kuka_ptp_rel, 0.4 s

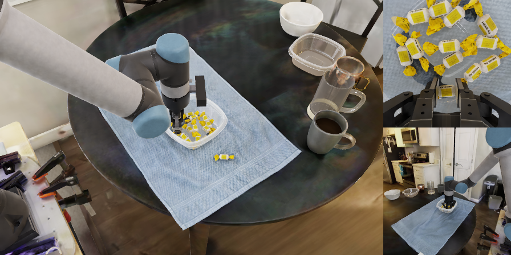R joints -195 -67 120 -142 -90 18, 521 4 25, 0 0 -100, -53 -85 0, 21. Camera 219 -508 768, 35 51 -79, 82 -57 0

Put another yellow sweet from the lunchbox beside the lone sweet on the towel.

PTP_REL {A1 0.00, A2 -3.28, A3 -1.08, A4 4.46, A5 -0.03, A6 -1.66}
GRIP(0.0)
